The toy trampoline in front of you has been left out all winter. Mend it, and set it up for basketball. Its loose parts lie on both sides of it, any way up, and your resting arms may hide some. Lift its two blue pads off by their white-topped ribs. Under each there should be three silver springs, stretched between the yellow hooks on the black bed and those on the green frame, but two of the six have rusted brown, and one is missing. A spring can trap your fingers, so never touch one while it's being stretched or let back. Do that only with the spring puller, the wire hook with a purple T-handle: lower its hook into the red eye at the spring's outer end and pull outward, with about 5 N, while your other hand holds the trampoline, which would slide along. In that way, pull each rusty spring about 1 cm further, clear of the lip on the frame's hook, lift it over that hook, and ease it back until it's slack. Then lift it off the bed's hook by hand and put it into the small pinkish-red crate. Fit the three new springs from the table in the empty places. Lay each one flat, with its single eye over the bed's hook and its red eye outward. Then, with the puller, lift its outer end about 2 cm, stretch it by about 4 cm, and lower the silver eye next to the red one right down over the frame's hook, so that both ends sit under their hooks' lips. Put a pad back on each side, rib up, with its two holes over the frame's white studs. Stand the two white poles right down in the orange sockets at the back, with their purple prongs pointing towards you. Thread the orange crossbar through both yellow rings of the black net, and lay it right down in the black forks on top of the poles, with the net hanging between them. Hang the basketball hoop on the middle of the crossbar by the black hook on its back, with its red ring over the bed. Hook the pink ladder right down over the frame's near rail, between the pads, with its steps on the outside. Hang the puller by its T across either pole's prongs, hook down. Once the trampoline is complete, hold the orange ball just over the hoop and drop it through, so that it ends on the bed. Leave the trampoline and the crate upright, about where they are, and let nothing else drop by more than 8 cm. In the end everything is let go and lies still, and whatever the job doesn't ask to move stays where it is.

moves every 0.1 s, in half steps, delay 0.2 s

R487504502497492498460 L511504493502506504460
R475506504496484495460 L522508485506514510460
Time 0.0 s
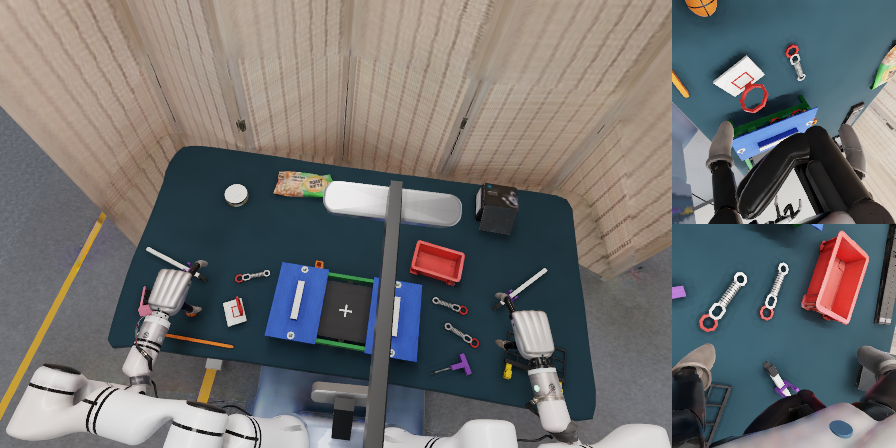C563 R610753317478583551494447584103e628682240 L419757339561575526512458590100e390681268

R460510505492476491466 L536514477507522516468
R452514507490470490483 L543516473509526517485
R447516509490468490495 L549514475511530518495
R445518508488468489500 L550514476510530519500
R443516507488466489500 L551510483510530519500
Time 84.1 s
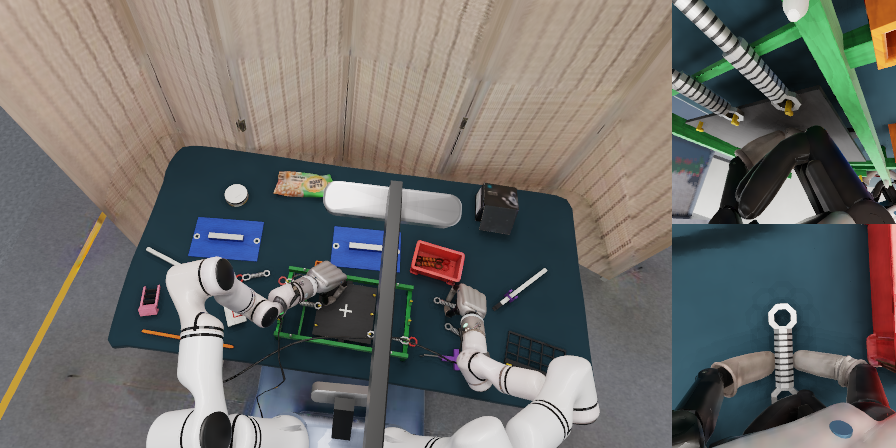C563 R591795339468594512537501593012e616701268 L506786340537579451566515573000e447677316

R502480505
R502482505
R502482505
R501482507
R502486505
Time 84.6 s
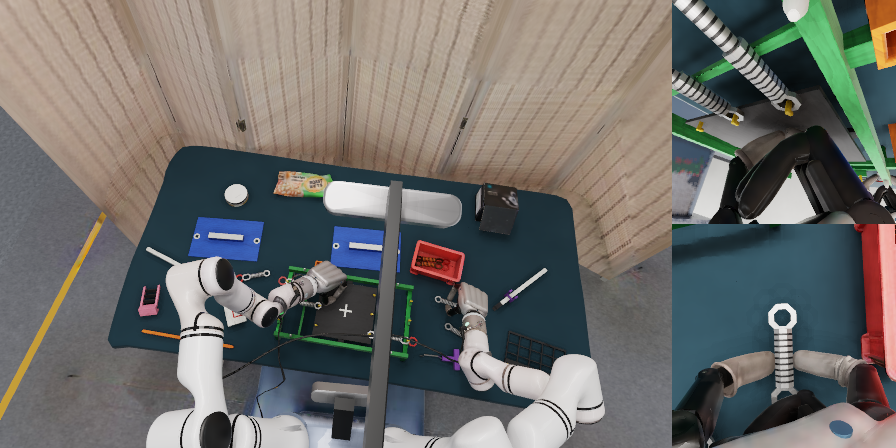C563 R591792339468594512537501593012e617698268 L506786340537579451566515573000e447677316

R502492505
R502494505
R502496505
R500496504
R500496504
R500496504
hold
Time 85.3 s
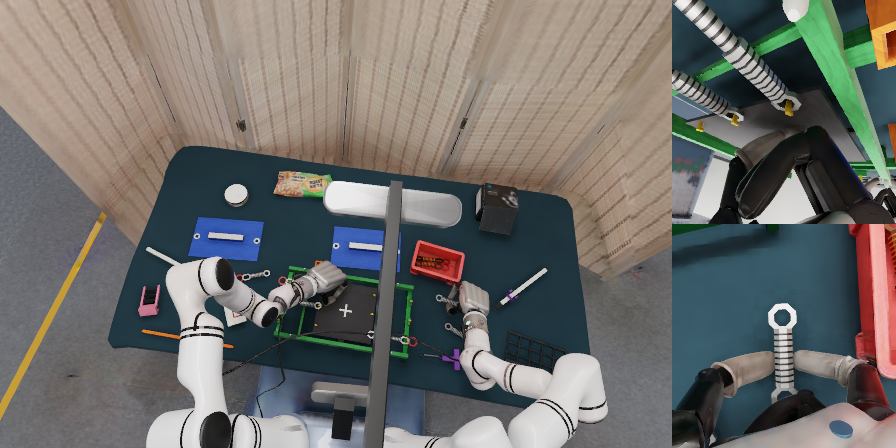C563 R591790340469594512538500593012e618697268 L506786340537579451566515573000e447677316

hold
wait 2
R497486498
R494472499
R476460493503498499492
R459456488
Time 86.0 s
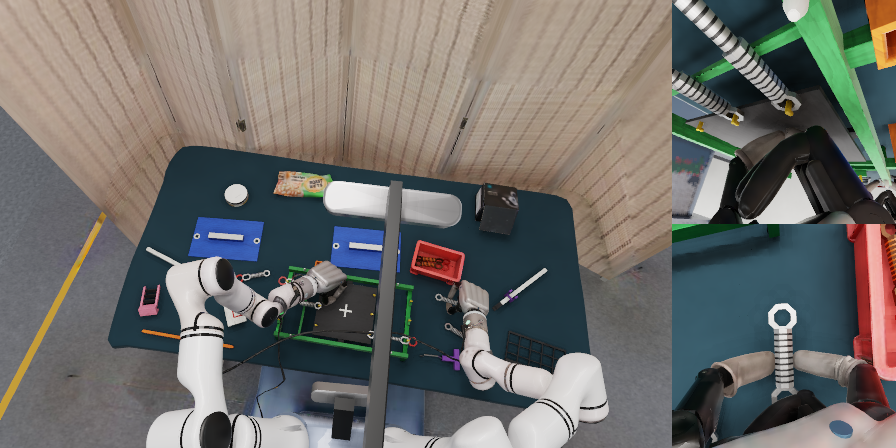C563 R590788340468594512537500593012e617697269 L506786340537579451566515573000e447677316

R439466486502496501492
R437476490
R436484487500496500492
R431488491
R431490496499496502492
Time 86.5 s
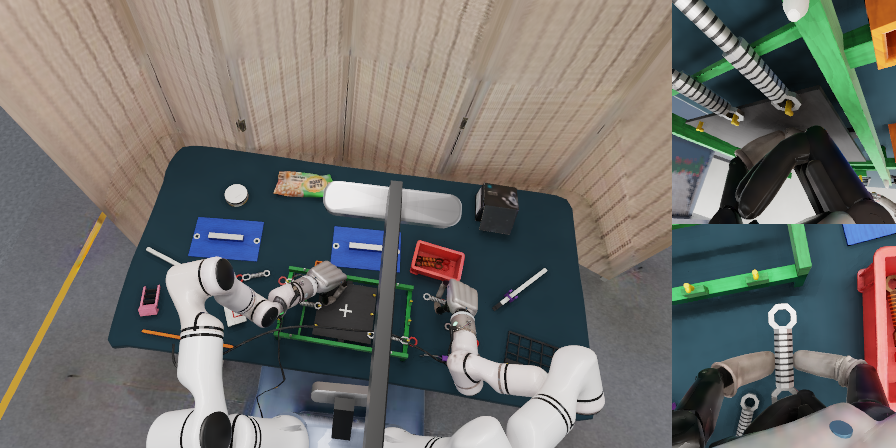C563 R576779337469594513534498594012e614697273 L506786340537579451566515573000e447677316

R426490497
R427492503500496500492
R425496506
R430498506499496502492
R460500502
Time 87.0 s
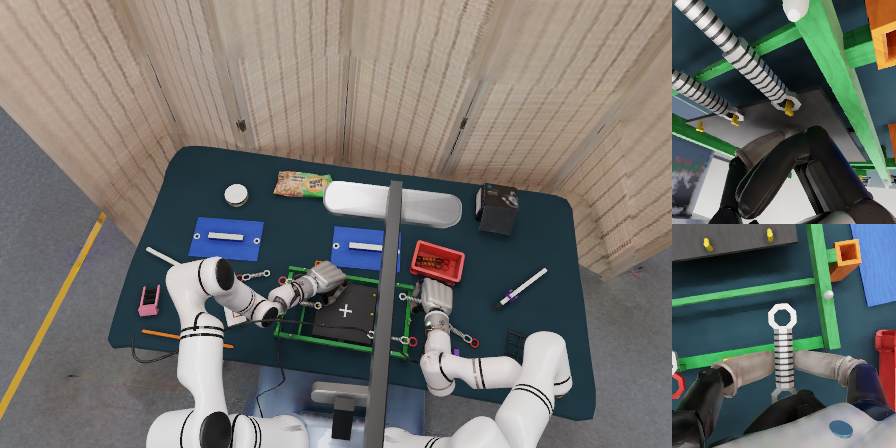C563 R556777337468594512531498595012e605703281 L506786340537579451566515573000e447677316

R469506503
R469510506498498499492
R462510506
R471508507
R475508504497498501492
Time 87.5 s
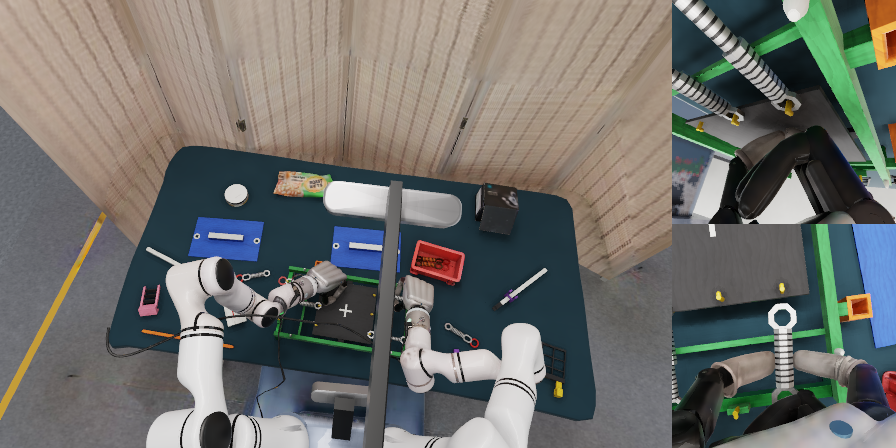C563 R548778339468594511529499596012e598707285 L506786340537579451566515573000e447677316

R485504503
R488508500
R488512500
R488514500500498500492
R488514500
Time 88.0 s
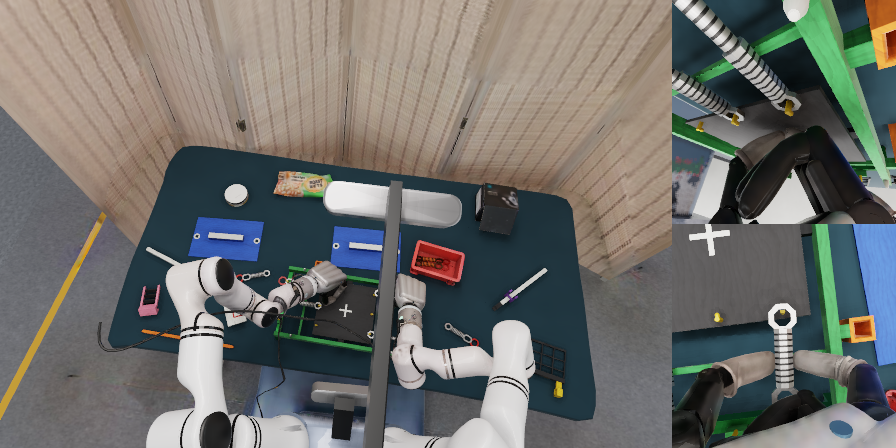C563 R545779340468594510529500596012e594708287 L506786340537579451566515573001e447677316

R488512500
R491508500
R494504499
R497502498
R497502498
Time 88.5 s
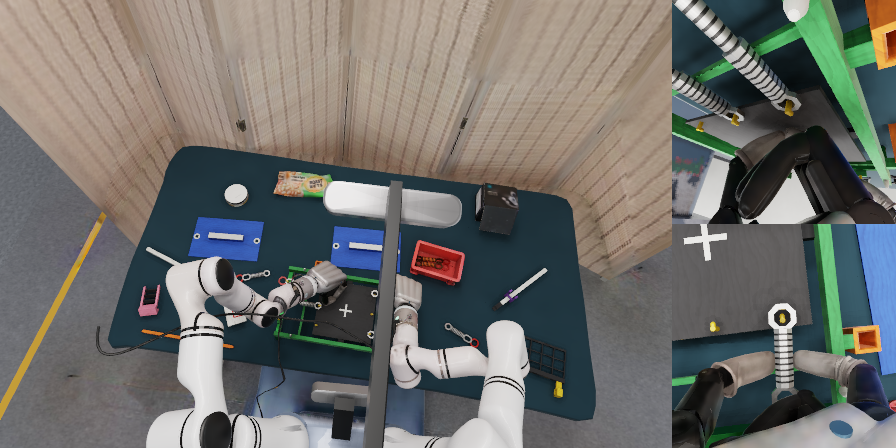C563 R543781340468594510528499596012e592710287 L506786340537579451566515573001e447677316

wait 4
R501506498499498502492 L500500500
R503510499
R506510501
R503510502
R500512500
R501514498
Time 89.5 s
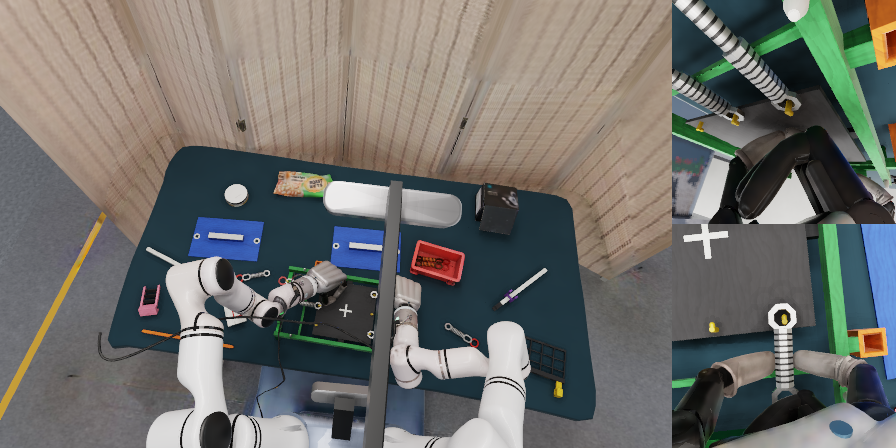C563 R543783340467594510527500596012e593710287 L506786340537579451566515573001e447677316

R501510498
R501508498
R500508500
R505506498
R508502498
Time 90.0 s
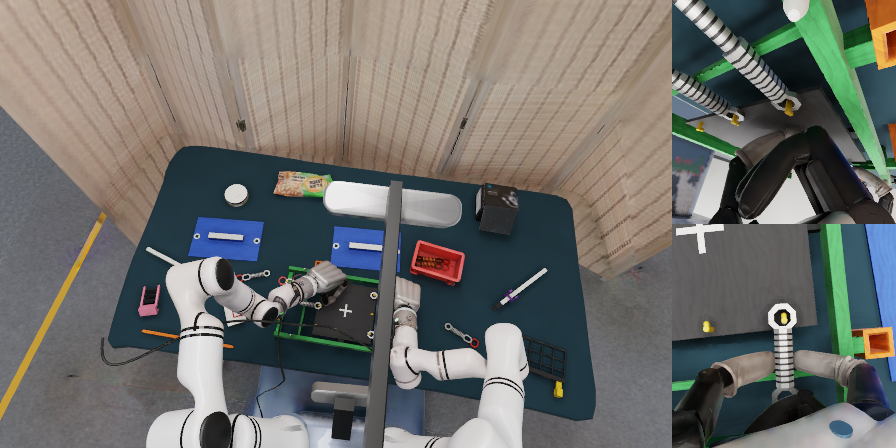C563 R543786340467594509527500596012e592711286 L506786340537579451566515573001e447677316

R510500499
R512500500
R507500499
R504500500
hold
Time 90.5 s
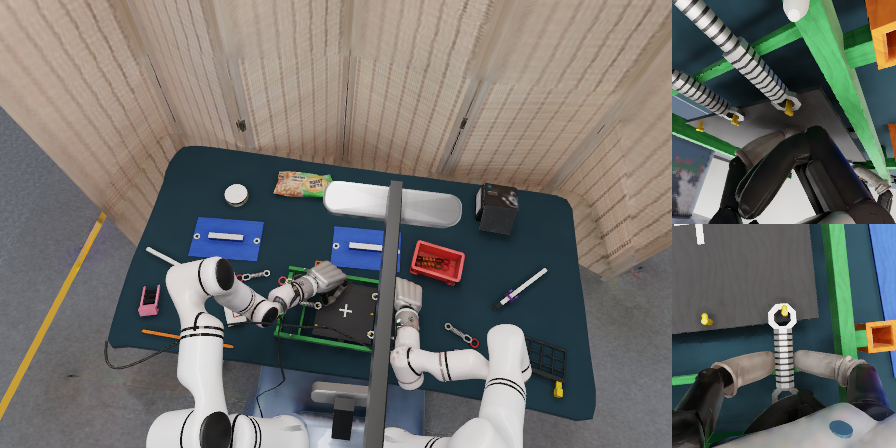C563 R544786340466594509527500596012e593711286 L506786340537579451566515573001e447677316

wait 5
R500500500
hold
R500498500498500499514
R500498500498500499509
R500496500500500500514
R502492501500500500510
R502478501500500500507
R502466501
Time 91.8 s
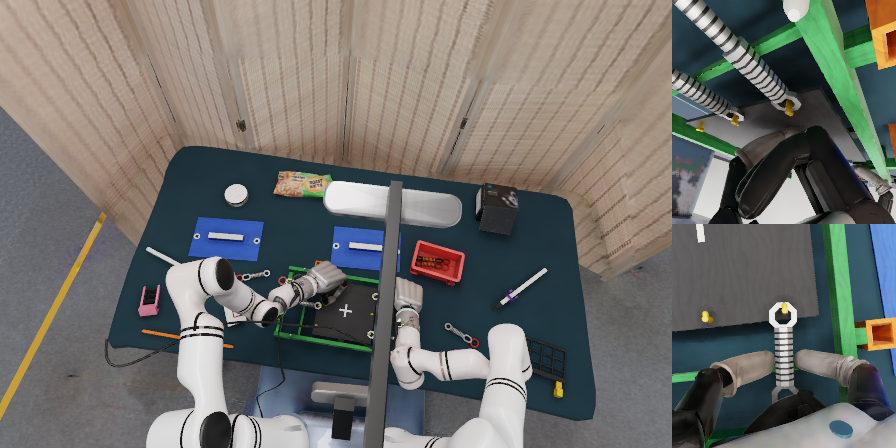C563 R545785339467594509527501596018e594710286 L506786340537579451566515573001e447677316

R501460503
R501460503
R516472495502502501507
R529482489502506501507
R553494479500510500505
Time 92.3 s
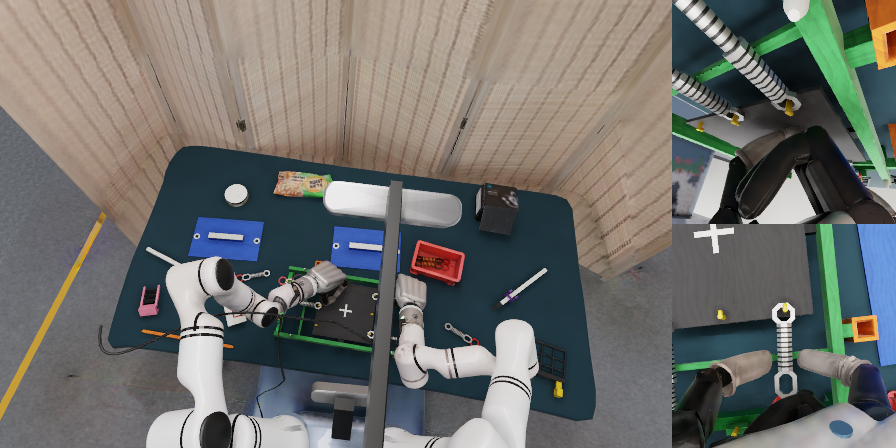C563 R547777339467594510528500596021e598706286 L506786340537579451566515573001e447677316

R561496477500510500500
R555498480499510497500
R550500480501510498500
R556502474502510501500
R563506474500510500500
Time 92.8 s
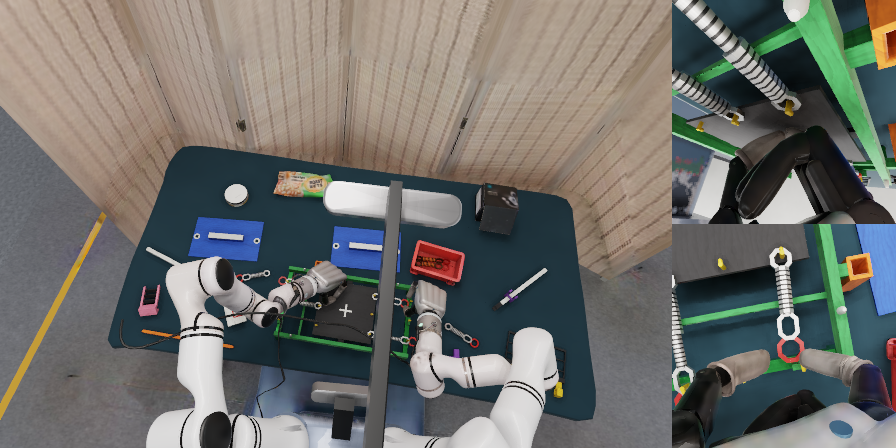C563 R559776334468594513536500593022e605704281 L506786340537579451566515573001e447677316

R561508477500510500500
R559514476500510500500
R556516474498510499500
R555518476498508499500
R559522476500508500500
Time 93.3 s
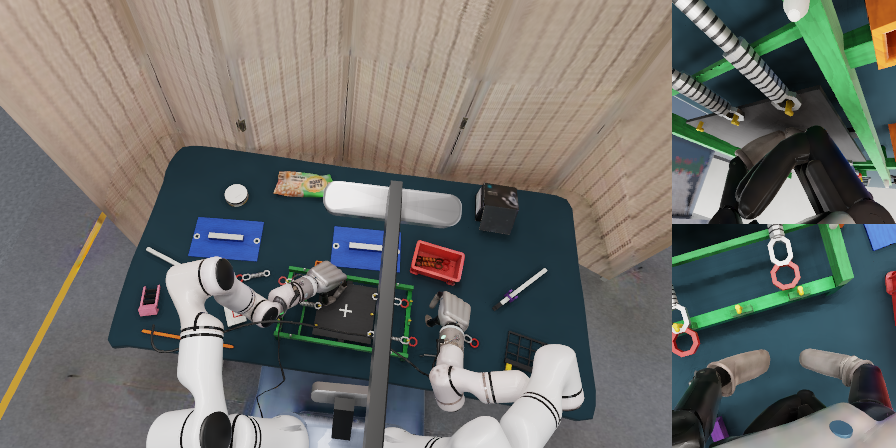C563 R576779327470594516545500589022e613703272 L506786340537579451566515573001e447677316

R557524477500508500500
R550524480500508500500
R541522484500506500500
R537520484498506499500
R529516489
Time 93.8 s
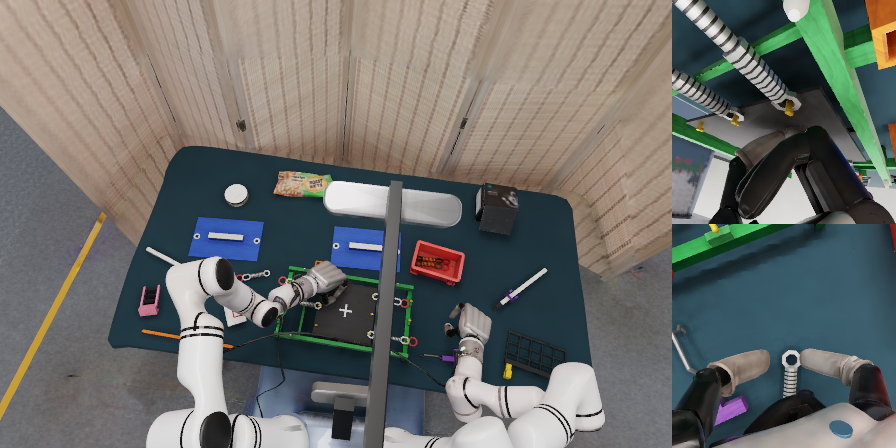C563 R590785322471594518552499585022e618701264 L506786340537579451566515573001e447677316

R517510494499502502500
R515508494
R512508495500502500500
R514508496
R509508496
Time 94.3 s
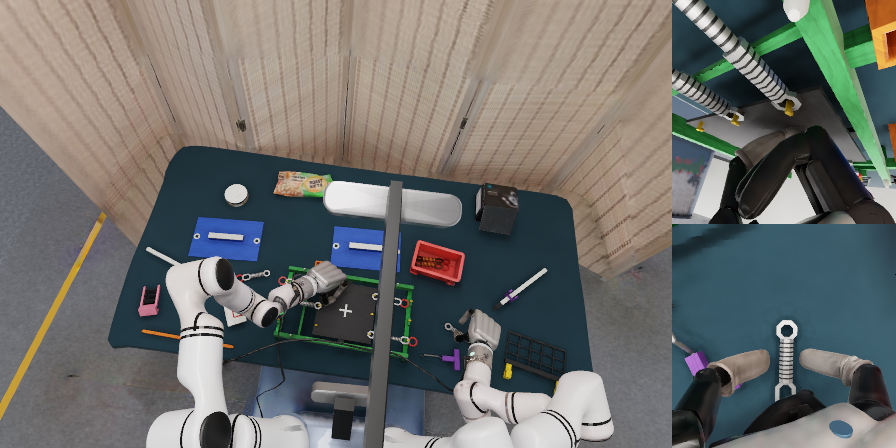C563 R596788319472594519555500583022e620701261 L506786340537579451566515573001e447677316

R507508495501502503500
R509508496
R508506498
R503504499
hold
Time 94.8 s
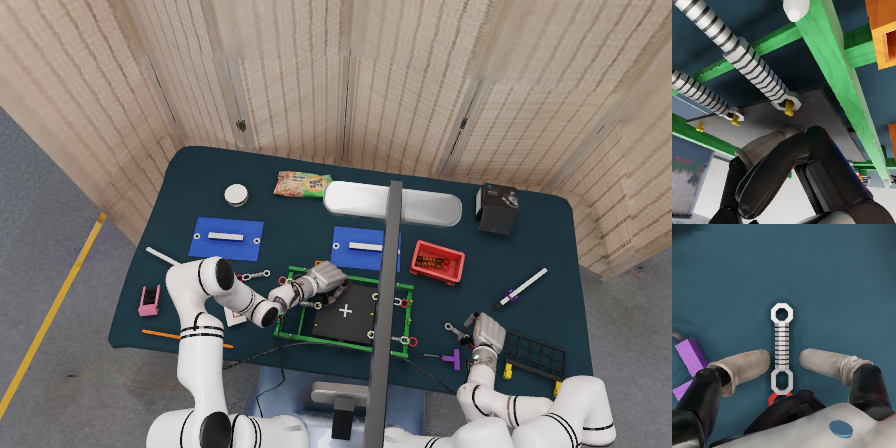C563 R598790318471594520557500582023e620701259 L506786340537579451566515573001e447677316

hold
hold
R496510502 L500500500
R495518504 L500498500
R490528501
R489532503
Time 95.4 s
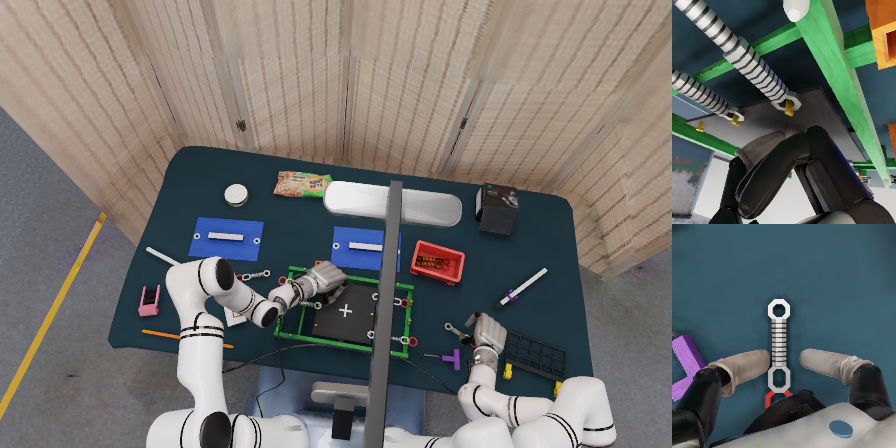C563 R599791318472594520557500582023e620702259 L506786340537579451566515573001e447677316

R489530503
R491526504
R492518502
R493512501
R495508502500498500491
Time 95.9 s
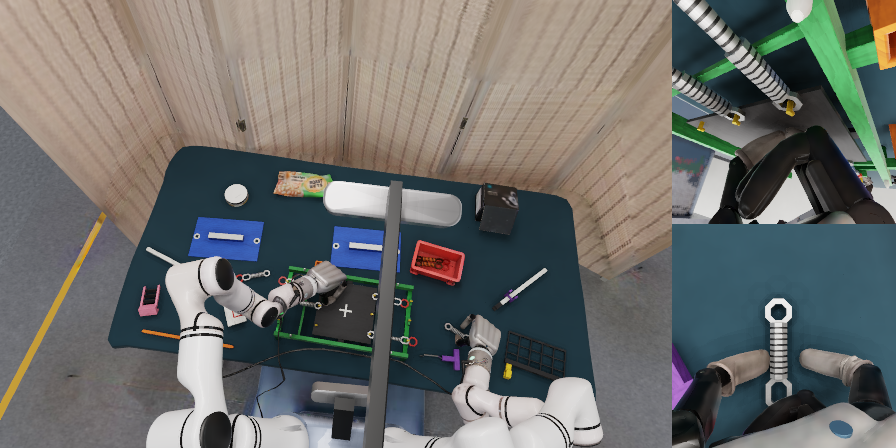C563 R598798319472594520557500582023e617707259 L506786340537579451566515573001e446677316

R495506502498500499491
R496504500498500499481
R496504500499500502483
R497502501499500502492
R496502500500500500492
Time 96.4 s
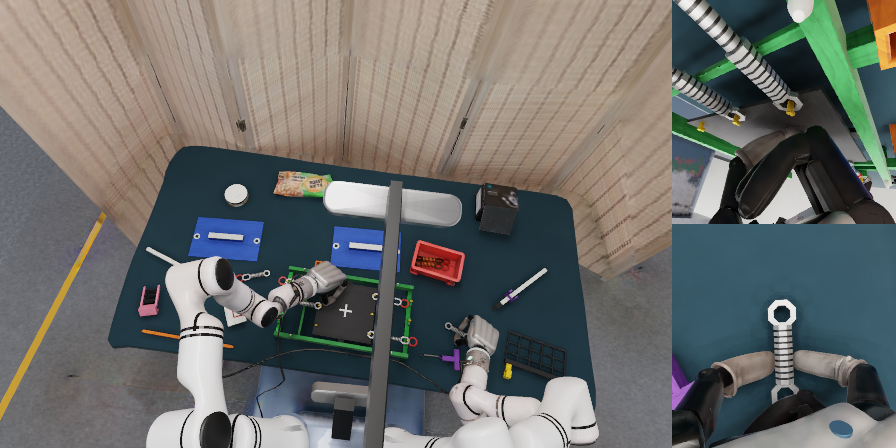C563 R597799319472594519556500583012e616708260 L506786340537579451566515573001e446677316

R497502498500500500492
hold
hold
hold
hold
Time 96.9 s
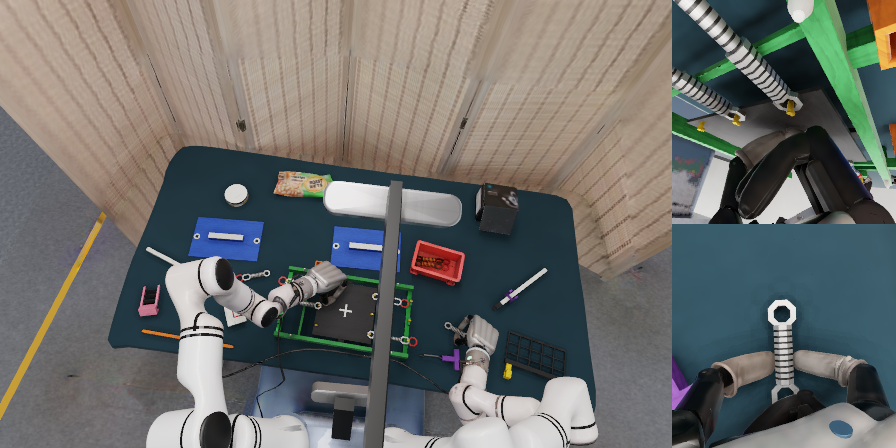C563 R597799319472594519556500583012e617707260 L506786340537579451566515573001e446677316

R498488499
R498476499
R507468504
R511476509
R508482507
R505480507
R507478508
